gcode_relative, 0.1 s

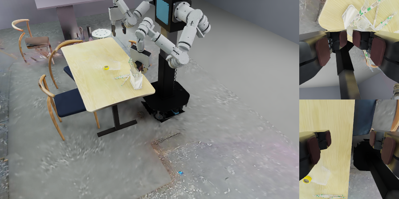R 353 -433 169, -1 0 -100, -100 -2 1, 101. L 447 331 194, -17 -38 -91, 57 -79 23, 22. Camera 1020 1642 1186, -33 -66 -67, -90 44 0

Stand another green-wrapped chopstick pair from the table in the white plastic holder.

T2 G91 G1 X0.9 Y0.3 Z2.6 A0.0 B0.0 C0.0 S29.9
